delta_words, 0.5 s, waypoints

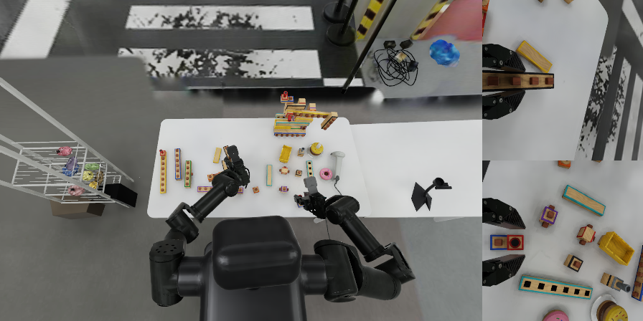R 307 1257 297, -12 90 43, 96 -1 27, 43. L -69 1248 511, -26 70 66, 93 0 37, 31. Camera 1337, -1 93 37, 100 1 0

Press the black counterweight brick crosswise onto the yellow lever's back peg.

R left 156 up 2 away 58 tipaway 1 open 7 L left 132 up 51 near 77 ccw 27 close 31
